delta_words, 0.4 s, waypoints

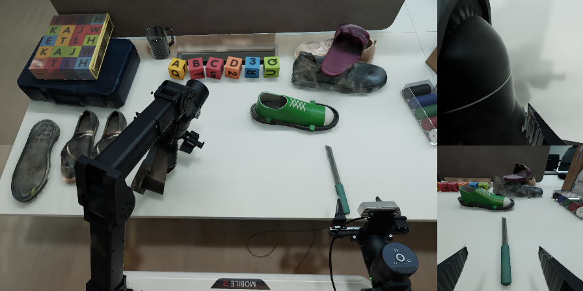R 291 743 228, -1 24 97, 100 0 1, 88. L -188 756 419, -35 93 13, 85 38 -37, 63. Camera 853, -6 88 47, 100 6 0

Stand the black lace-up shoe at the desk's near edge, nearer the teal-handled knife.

R right 0 L right 61 up 29 near 21 tipnear 1 ccw 19 tipright 15 close 41
